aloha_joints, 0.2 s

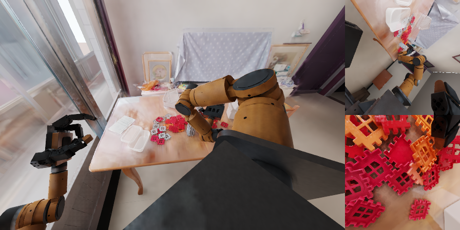R joints -35 83 83 94 87 -87 32, 462 -751 32, 19 -29 -94, 23 94 -24, 69, tips -95 -71 152, -117 -140 152, -92 -160 152, -37 -90 42, -19 -109 35. L joints -90 -102 -95 94 21 41 89, 523 41 328, -39 -92 2, 92 -39 10, 69, tips -93 70 152, -117 143 154, -92 160 151, -37 91 42, -18 109 35. Torso joints 470. Base. Head -38 42. Camera 79 -39 679, 59 -46 -66, -61 -79 0
[-1.569, -1.788, -1.652, 1.644, 0.367, 0.716, 1.547, 0.46, -0.093, 0.070, 0.152, -0.117, 0.143, 0.154, -0.092, 0.160, 0.151, -0.037, 0.091, 0.042, -0.018, 0.109, 0.035, -0.606, 1.444, 1.441, 1.639, 1.511, -1.514, 0.550, 0.46, -0.095, -0.071, 0.152, -0.117, -0.140, 0.152, -0.092, -0.160, 0.152, -0.037, -0.090, 0.042, -0.019, -0.109, 0.035, 0.470, 0.000, 0.000, 0.000, -0.662, 0.733]

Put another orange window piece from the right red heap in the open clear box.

[-1.569, -1.788, -1.652, 1.644, 0.367, 0.716, 1.547, 0.45, -0.093, 0.070, 0.152, -0.118, 0.143, 0.154, -0.092, 0.160, 0.151, -0.037, 0.091, 0.042, -0.018, 0.109, 0.035, -0.609, 1.430, 1.428, 1.639, 1.497, -1.503, 0.555, 0.45, -0.094, -0.071, 0.152, -0.117, -0.141, 0.152, -0.092, -0.160, 0.152, -0.038, -0.091, 0.042, -0.019, -0.109, 0.035, 0.470, 0.000, 0.000, 0.000, -0.661, 0.733]
